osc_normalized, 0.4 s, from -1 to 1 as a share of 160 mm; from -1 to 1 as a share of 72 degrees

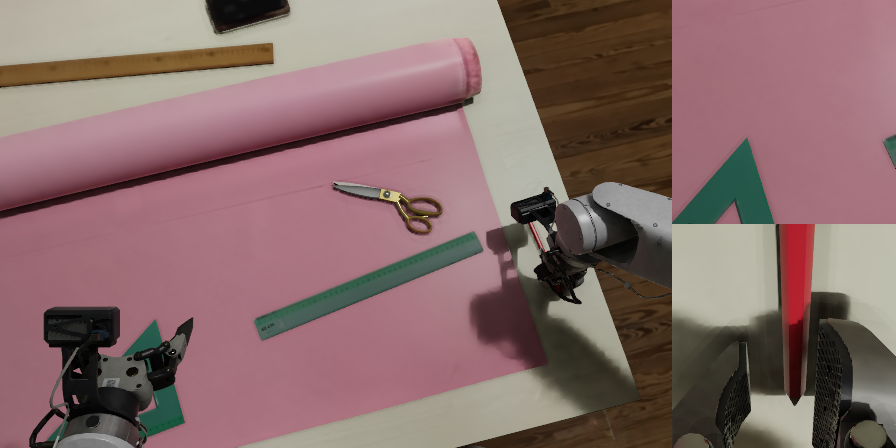R 381 -283 12, -14 0 -99, 2 -100 0, 23. L 456 343 327, 81 -21 -55, -27 -96 -3, 121. Camera 284 147 1100, 27 -9 -96, -30 -95 0

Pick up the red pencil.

[-0.001, -0.001, -0.004, 0.002, -0.002, 0.001, 1.00, 0.000, 0.000, 0.000, 0.000, 0.000, 0.000, -1.00]
